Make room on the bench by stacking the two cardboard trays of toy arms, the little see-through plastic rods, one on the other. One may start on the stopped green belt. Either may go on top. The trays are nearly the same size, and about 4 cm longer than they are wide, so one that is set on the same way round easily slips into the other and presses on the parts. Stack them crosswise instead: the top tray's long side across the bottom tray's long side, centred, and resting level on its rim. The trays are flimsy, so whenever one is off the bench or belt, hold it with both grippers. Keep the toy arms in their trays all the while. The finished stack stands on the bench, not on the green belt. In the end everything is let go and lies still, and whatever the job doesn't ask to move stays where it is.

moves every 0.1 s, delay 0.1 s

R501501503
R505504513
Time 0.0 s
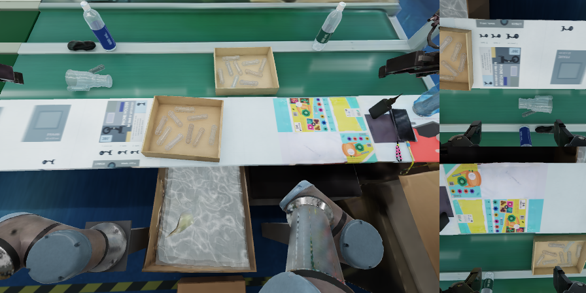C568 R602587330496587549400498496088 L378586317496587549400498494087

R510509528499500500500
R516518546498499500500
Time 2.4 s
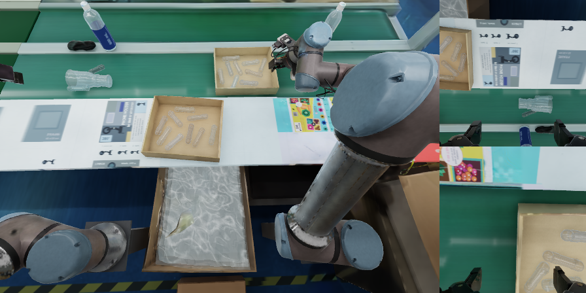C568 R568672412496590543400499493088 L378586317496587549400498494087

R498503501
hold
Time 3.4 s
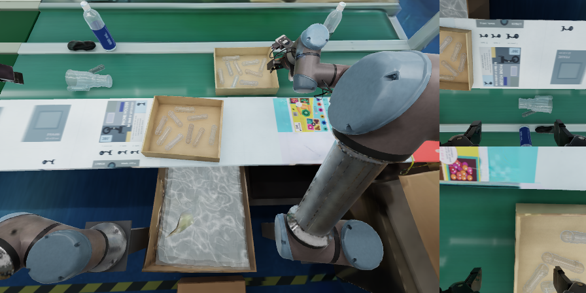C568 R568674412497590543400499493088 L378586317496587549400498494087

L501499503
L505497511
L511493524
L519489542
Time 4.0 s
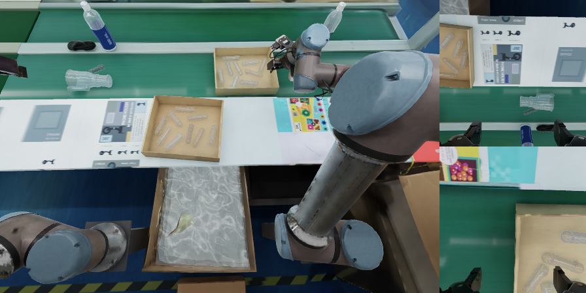C568 R568674412496590543400499493088 L380585322496587549400498494087

L548489596
L559494611498500499500
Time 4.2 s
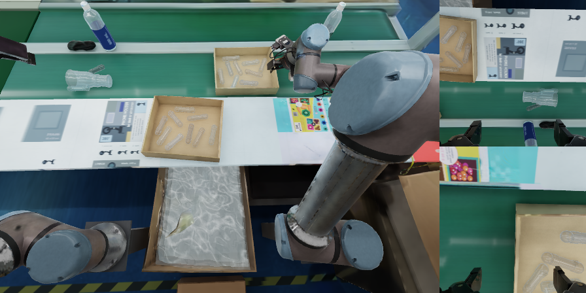C568 R568674412496590543400499493088 L384583331496587549400499494087

L549498590
L558505599
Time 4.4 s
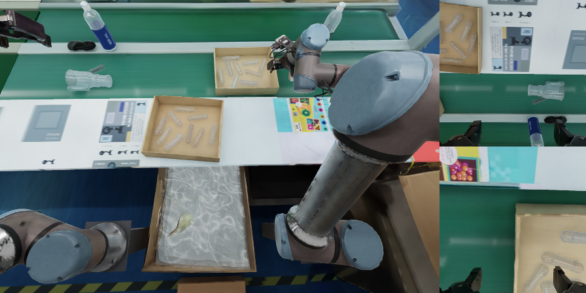C568 R568673412496590543400499493088 L390582343497588548400499494087

L568515609
L557515588
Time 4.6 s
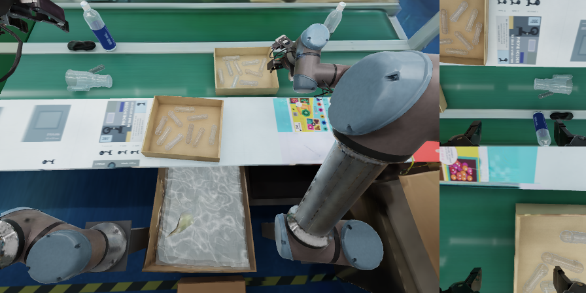C568 R568673412496590543400499493088 L396582355497588547400499494087

L570526601499499500500
L582540610
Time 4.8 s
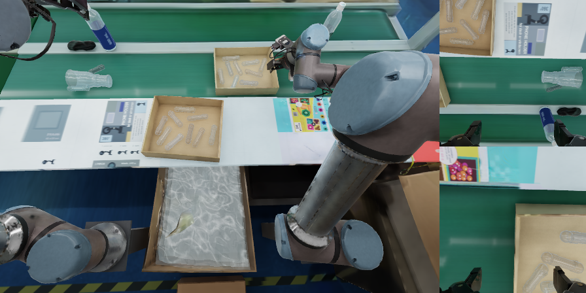C568 R568674412496590543400499493088 L404584367497588547400500494087

L568535589
L581550599498499499500
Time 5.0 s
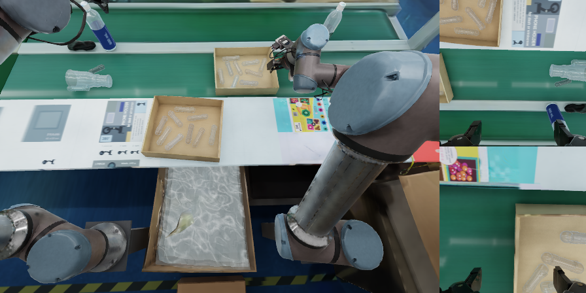C568 R568674412496590543400499493088 L413588379497588547400499494087

L561540572
L575556582
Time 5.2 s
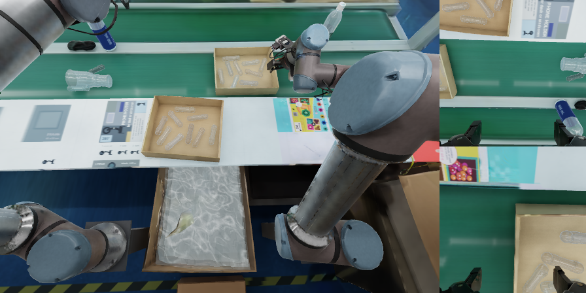C568 R568674412496590543400499493088 L421593391497589546400500494087

L589574590
L574563573
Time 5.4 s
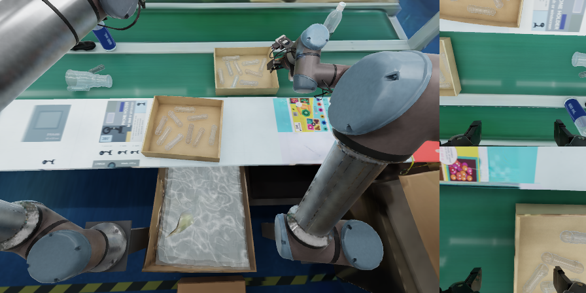C568 R568674412496590543400499493088 L429599400497589545400500493087

L585580577
L563562555
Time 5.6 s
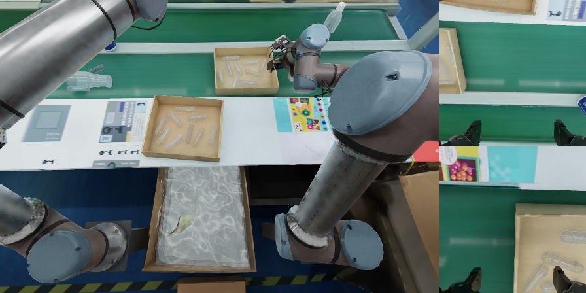C568 R568674412496590543400499493088 L440607410497589545400500493087

L574578559499500500500
L582594560
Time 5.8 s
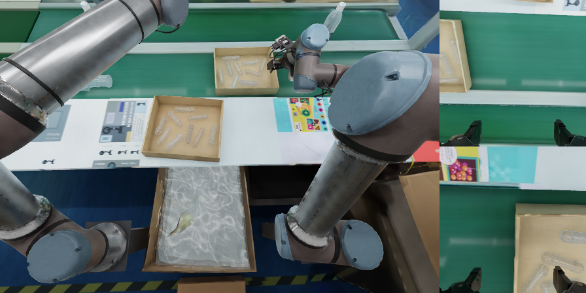C568 R568674412496590543400499493088 L448616418497589545400500493087

L567579548
L573592547
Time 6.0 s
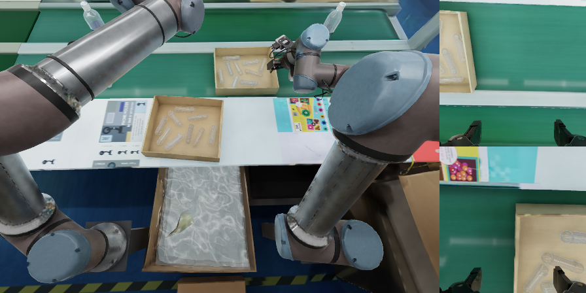C568 R568674412496590543400499493088 L457625425497589545400500493087

L574599543
L558579532
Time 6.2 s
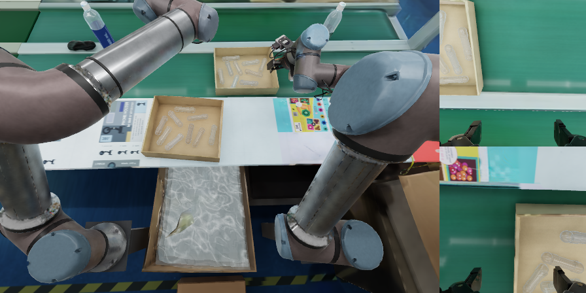C568 R568674412496590543400499493088 L466636431497590544400500493087

L559585529
L555584524499500500500
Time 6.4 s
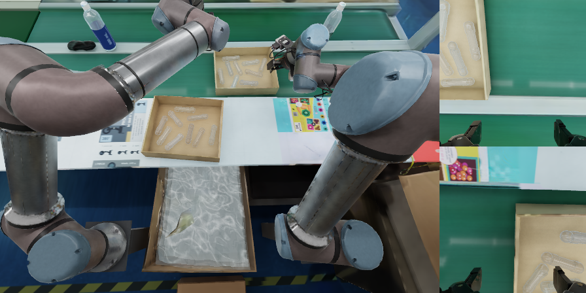C568 R568674412496590543400499493088 L474647435497590544400500493087

L553583521
L546575516
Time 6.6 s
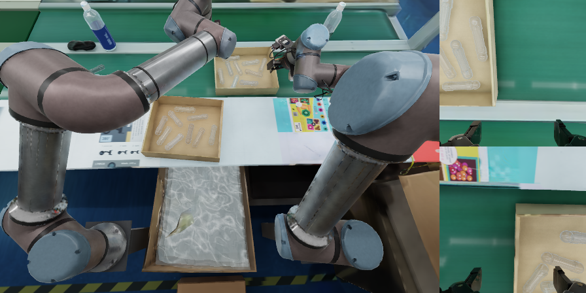C568 R568674412496590543400499493088 L480656438497590544400500493087

L535559511
L523540507
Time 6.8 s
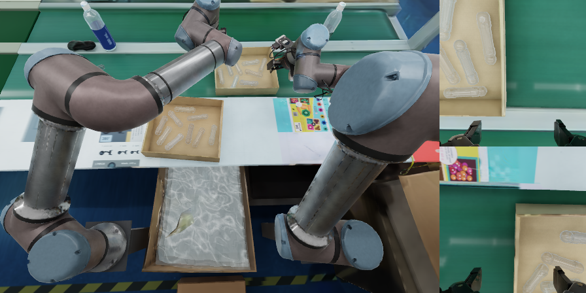C568 R568674412496590543400499493088 L486666441497590544400500494087

L513524504
L507513502
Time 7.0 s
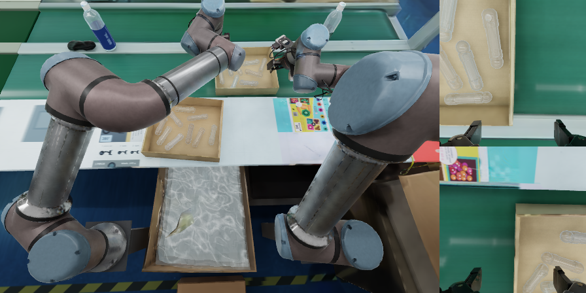C568 R568674412496590543400499493088 L489671442497590543400500494087

L503507501
L502504501
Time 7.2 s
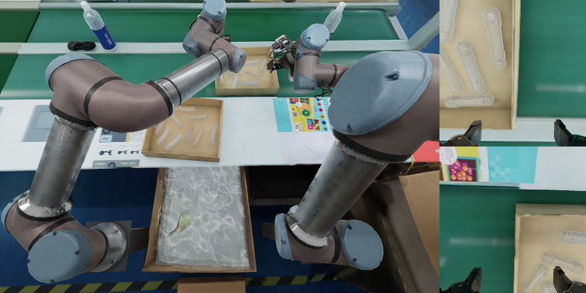C568 R568674412496590543400499493088 L490673442497590543400500494087

L501502500
hold
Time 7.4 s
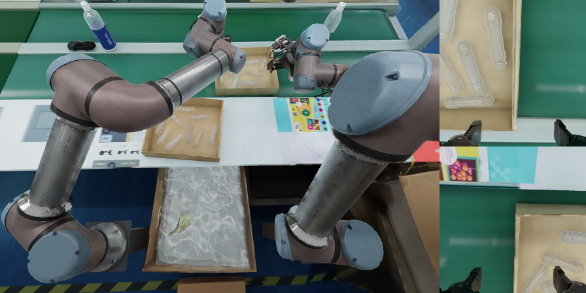C568 R568674412496590543400499493088 L490673442497590543400500494087

hold
hold
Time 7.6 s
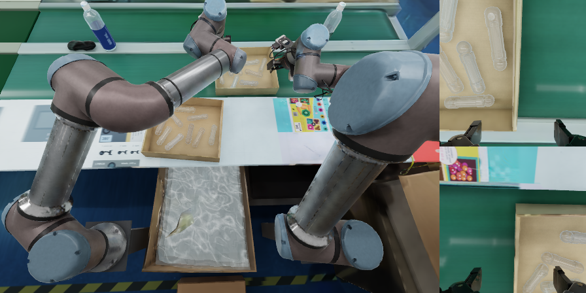C568 R568674412496590543400499493088 L490674442497590543400500493087

hold
R500503500500500500460 L500503500500500500460
R500506501500500500460 L500507500500500500460
